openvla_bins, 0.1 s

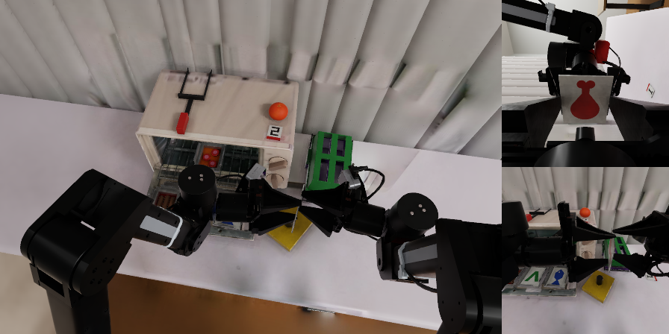R 105 70 644, -96 -25 16, 0 -54 -84, 59. L 80 83 635, 100 4 -2, -1 55 83, 59. Camera 793, 0 -53 -84

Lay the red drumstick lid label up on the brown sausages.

128 129 128 128 128 128 215 128 128 128 128 128 128 163
